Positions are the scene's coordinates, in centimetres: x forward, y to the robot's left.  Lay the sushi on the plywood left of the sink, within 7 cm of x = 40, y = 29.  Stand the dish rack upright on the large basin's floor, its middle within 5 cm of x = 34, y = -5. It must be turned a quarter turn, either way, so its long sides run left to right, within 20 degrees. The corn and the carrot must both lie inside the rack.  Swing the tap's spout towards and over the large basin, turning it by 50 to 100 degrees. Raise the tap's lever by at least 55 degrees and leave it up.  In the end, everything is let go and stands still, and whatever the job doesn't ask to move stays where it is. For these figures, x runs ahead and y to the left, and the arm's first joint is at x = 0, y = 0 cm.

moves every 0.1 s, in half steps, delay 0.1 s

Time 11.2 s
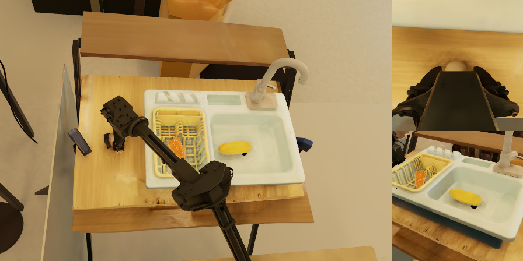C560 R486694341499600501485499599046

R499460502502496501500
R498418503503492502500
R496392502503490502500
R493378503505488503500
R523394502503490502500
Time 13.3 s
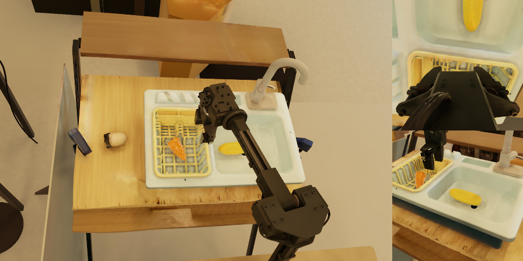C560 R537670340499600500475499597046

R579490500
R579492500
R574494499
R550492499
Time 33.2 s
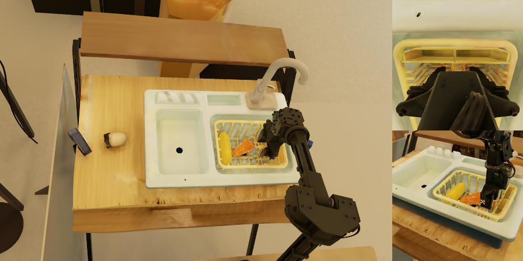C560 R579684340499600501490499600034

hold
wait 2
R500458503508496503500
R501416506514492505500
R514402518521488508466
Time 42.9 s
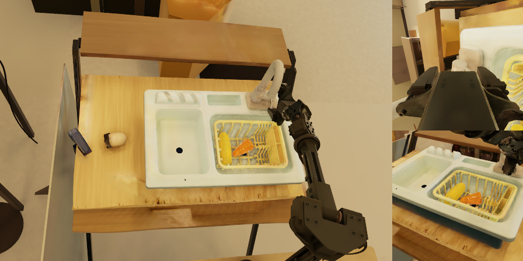C560 R582664368497562579497421561056

R503456524
R502466531
R501480523
R500496507
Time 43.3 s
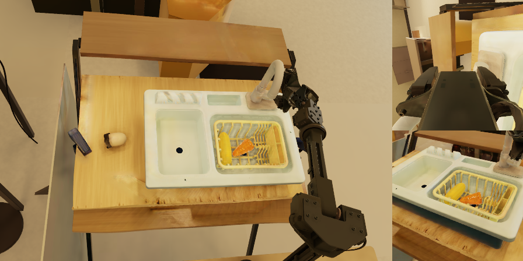C560 R583657372497560580497420560056

hold
hold
hold
hold
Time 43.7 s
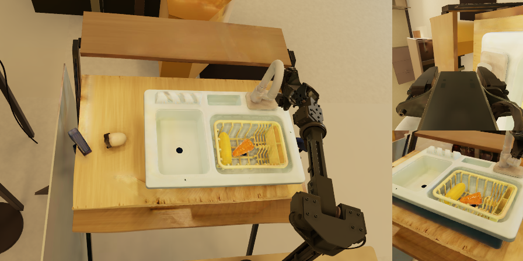C560 R583656373497560580497420560056

R500486476
R502476455
R505474455
R516440457504502498500
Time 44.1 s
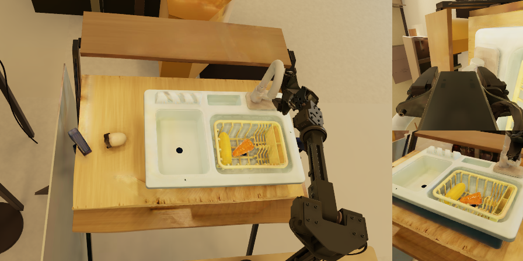C560 R582656369495562578497422562056

R526418452
R523438467506504499500
R515468486506504499500
R505490496
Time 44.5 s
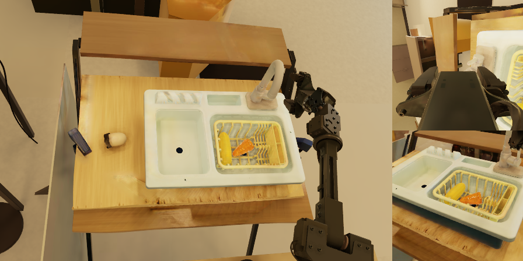C560 R585647362496562578496421562056

R502492497
R502492497
R502490497
R502494497
hold
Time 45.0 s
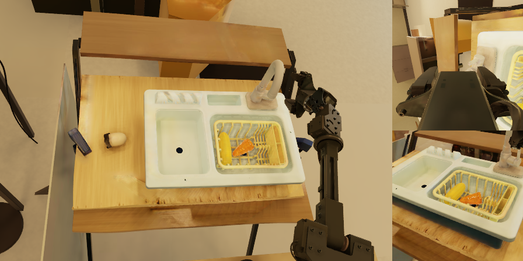C560 R585646362496561579496421561056

hold
hold
hold
hold
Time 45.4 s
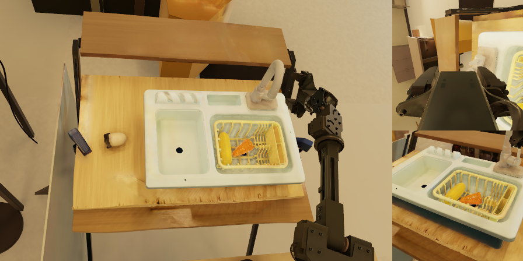C560 R585646362496561579496421561056

hold
hold
hold
hold
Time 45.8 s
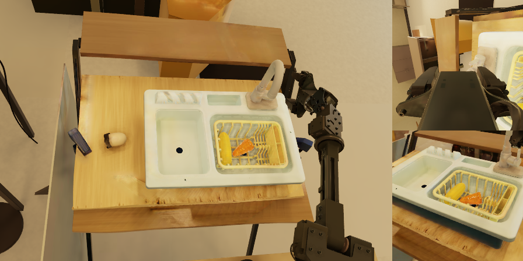C560 R585645362496561579496421561056

hold
hold
hold
hold
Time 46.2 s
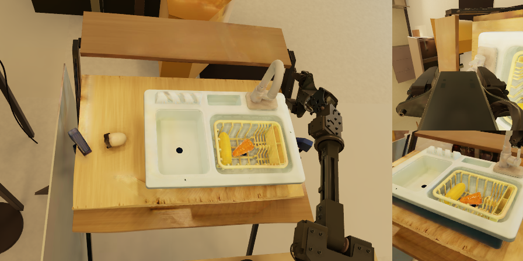C560 R585645362496561579496421561056

done
